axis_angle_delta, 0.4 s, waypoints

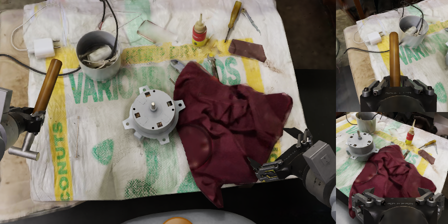R 353 -215 123, 58 31 -75, 53 -85 6, 102. L 488 282 121, 47 -18 -86, -37 -93 -1, 25. Camera 102 32 1175, 32 -4 -95, -12 -99 0

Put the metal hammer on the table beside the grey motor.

right position: 1.2 2.5 0.0; rotation: -0.53 0.57 0.62 5.8
left position: -1.2 2.3 -5.9; rotation: -0.27 0.59 0.76 0.5; gripper: 0.0
